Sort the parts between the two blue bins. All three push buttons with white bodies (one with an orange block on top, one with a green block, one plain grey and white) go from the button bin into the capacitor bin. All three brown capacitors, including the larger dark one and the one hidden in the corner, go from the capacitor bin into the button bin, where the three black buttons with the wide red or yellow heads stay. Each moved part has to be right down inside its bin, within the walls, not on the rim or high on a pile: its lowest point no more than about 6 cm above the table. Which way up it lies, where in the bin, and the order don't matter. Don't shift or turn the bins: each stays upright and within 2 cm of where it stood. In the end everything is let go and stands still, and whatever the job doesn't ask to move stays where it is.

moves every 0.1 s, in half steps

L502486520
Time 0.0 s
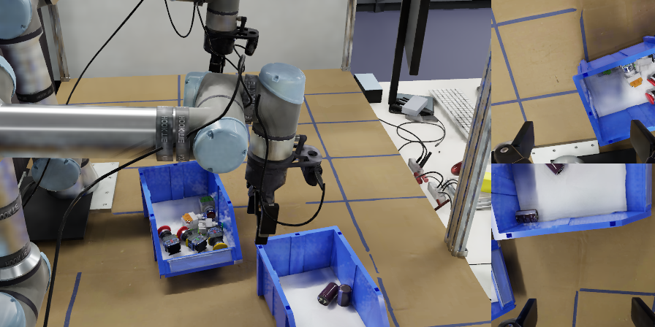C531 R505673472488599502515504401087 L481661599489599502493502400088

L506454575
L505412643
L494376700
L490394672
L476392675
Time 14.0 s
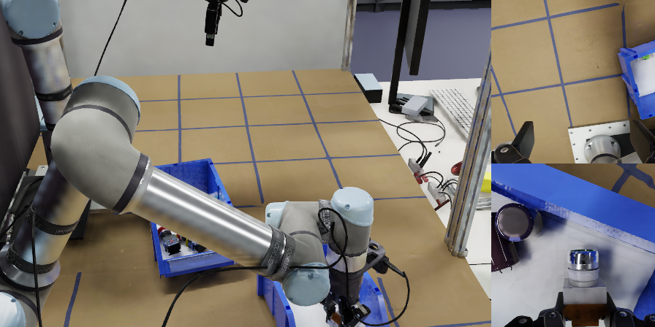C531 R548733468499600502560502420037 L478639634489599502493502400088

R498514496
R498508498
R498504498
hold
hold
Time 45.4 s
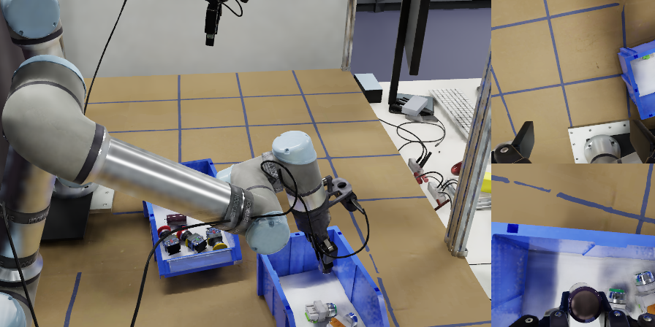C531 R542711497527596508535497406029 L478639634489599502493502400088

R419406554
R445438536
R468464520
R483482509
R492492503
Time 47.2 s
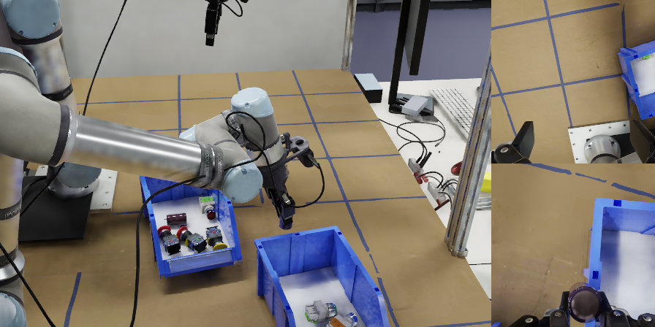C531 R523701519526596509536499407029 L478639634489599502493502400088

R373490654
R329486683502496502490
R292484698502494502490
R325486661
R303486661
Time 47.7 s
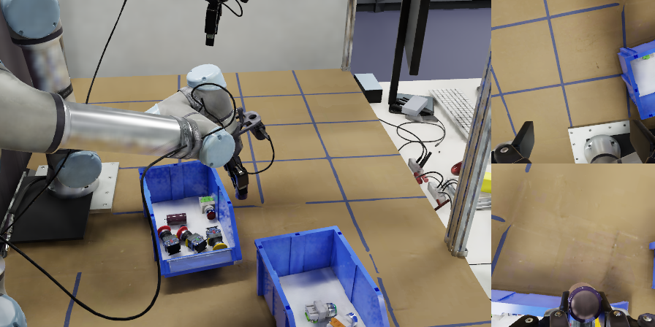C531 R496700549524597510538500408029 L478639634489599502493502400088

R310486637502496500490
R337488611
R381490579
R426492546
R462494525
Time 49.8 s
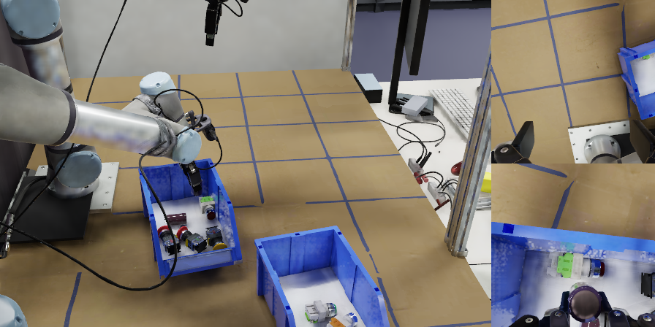C531 R469714571524596512540501408029 L478639634489599502493502400088

R451640530
R467588517
R481550509
R488526503
R494516502
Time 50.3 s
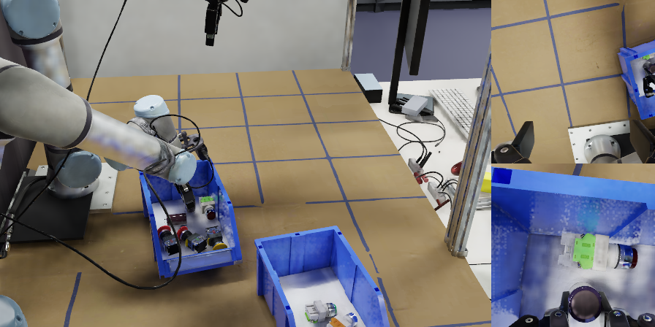C531 R464730575524596512540501408029 L478639634489599502493502400088

R494510500
R496506500
R498504498
hold
hold
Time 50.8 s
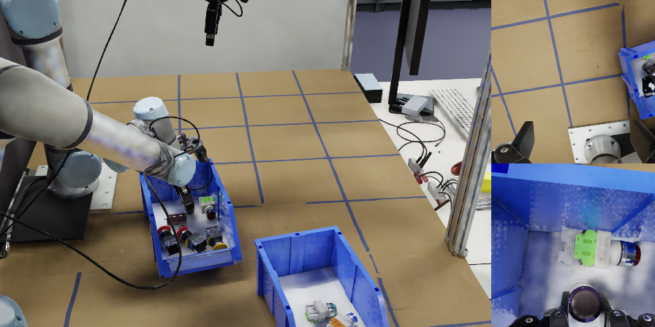C531 R463732575524596511540501408029 L478639634489599502493502400088

hold
R502496500502500500514
R502496500502500500513
R498486500502500500513
R496478500500500500513
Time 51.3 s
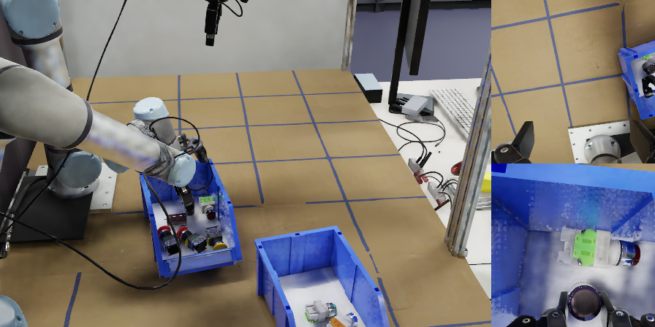C531 R463731575524596512540502408037 L478639634489599502493502400088

R494458496500500500509
R491442493
R523414492510514499500
R555392490518528497500
R561404491520530498540
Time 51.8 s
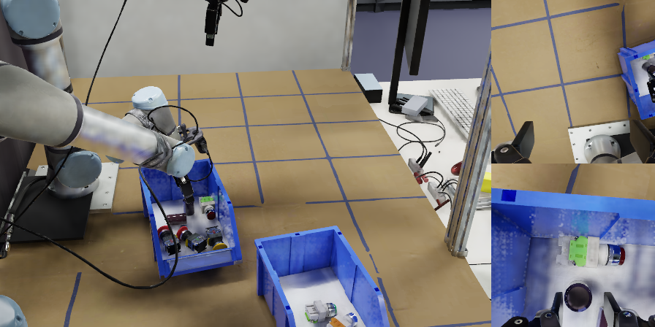C531 R465722574524596514535504407042 L478639634489599502493502400088

R557424492518528499540
R539450495512518499540
R522472498508510501540
R512484501504506500533
R506490502502502500519
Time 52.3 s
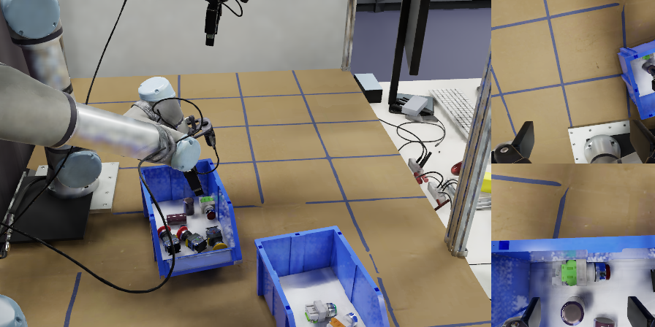C531 R470715573526595517526510404082 L478639634489599502493502400088

R504494502500502500506
R502496502500500500506
hold
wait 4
R502512500502498500500
R506522502504498500500
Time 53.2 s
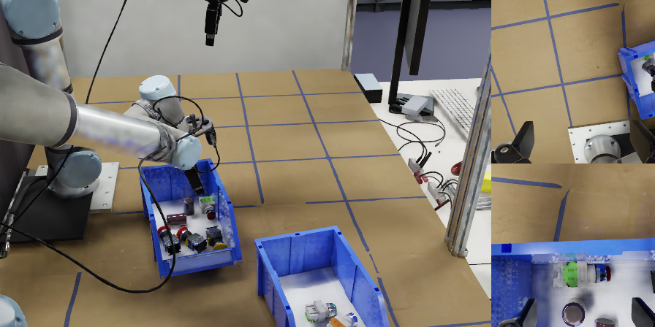C531 R471714573526595518526511404088 L478639634489599502493502400088

R510534503506496498500
R510544503506494500500
R512548503506494500500
R512550503506494500500
R512550503506494500500
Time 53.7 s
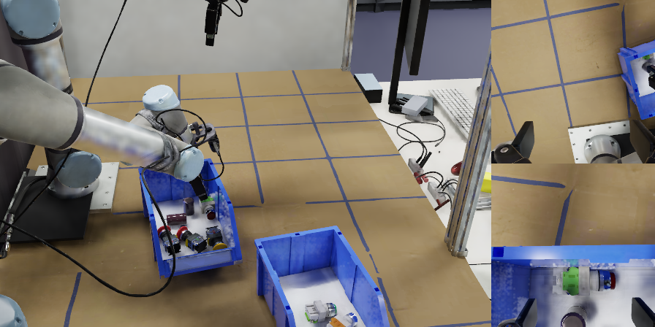C531 R472719574526594521529513405088 L478639634489599502493502400088

R512550503506494500500
R512550503506494500500
R512550503506494500500
R512550503
R512552505
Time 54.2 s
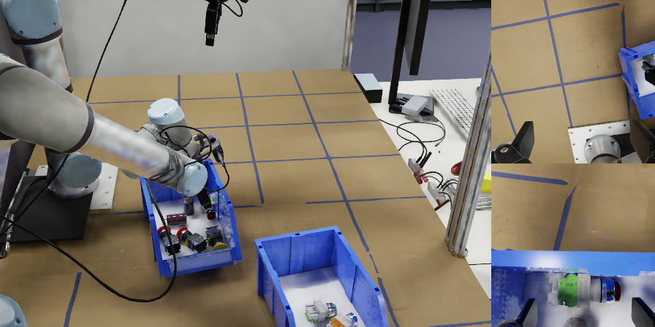C531 R475726575525593525532517407088 L478639634489599502493502400088

R508544503
R508540503
R506536502
R506532504
R504528504
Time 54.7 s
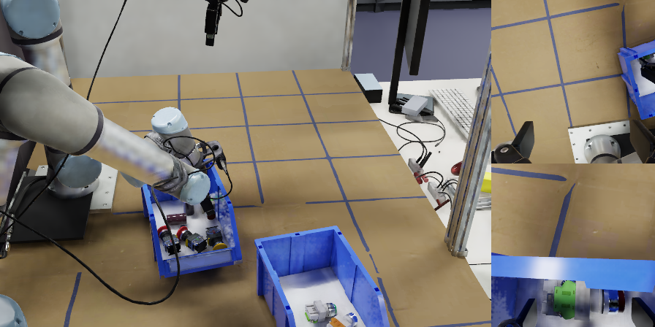C531 R476732575525593526532517407088 L478639634489599502493502400088

R501522508
R501516512
R501514510496502500500
R501516510494502498500
R504524506490504497500
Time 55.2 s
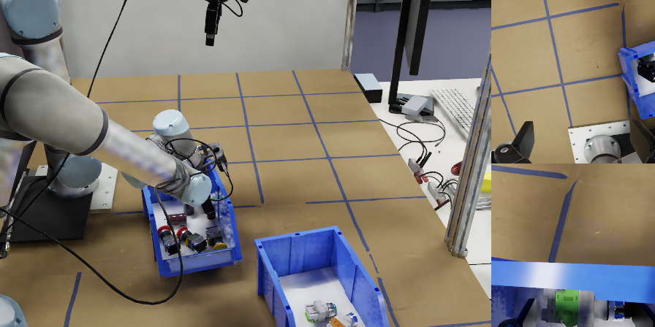C531 R477734577526593525532516407088 L478639634489599502493502400088

R506532504486504497500
R506528502488504497500
R504522502490504497500
R502514502494502500460
R500510500498502500460
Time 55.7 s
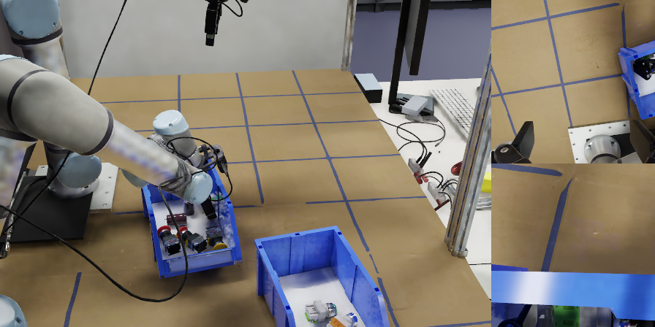C531 R478737577527594519531511405088 L478639634489599502493502400088

R498506500498500500460
R498506500
R498504500500500500460
R498504500500500500460
R498502500500500500460
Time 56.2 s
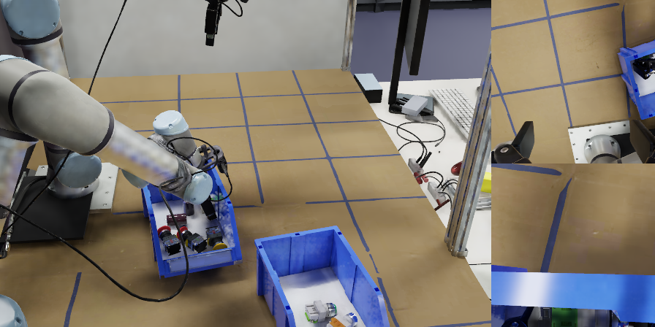C531 R478737577528594519530510405082 L478639634489599502493502400088

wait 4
R496492498
R492484495
R487462491
R483442489
R482404478
R484372471
R495346461
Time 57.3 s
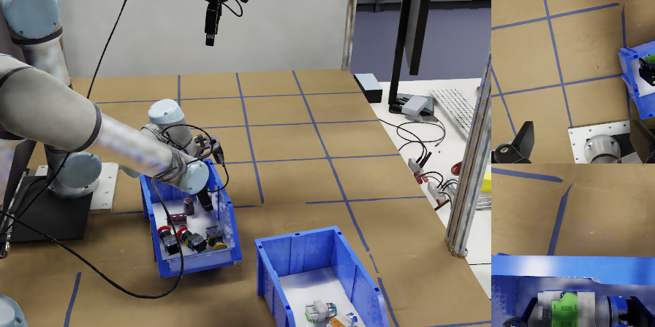C531 R475727575528594519530510405082 L478639634489599502493502400088

R508328454
R513364463
R515376467
R516390471
R512418479
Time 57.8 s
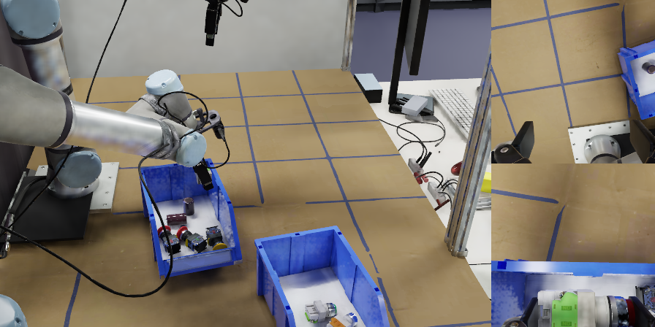C531 R477707570528594518530510405082 L478639634489599502493502400088

R509442485
R507466491
R504480494
R502488498
R502492498
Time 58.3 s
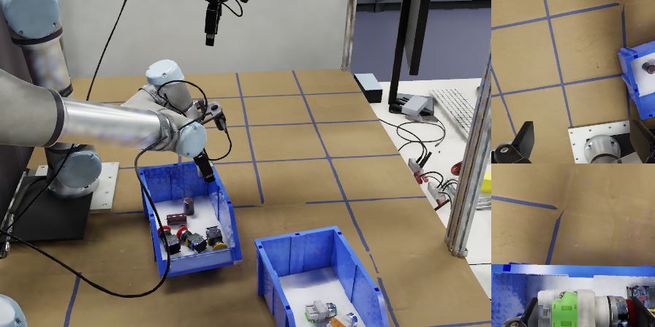C531 R478702568528594519530510405082 L478639634489599502493502400088

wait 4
R498504502
hold
R498504502
R498504500
R498504500
hold
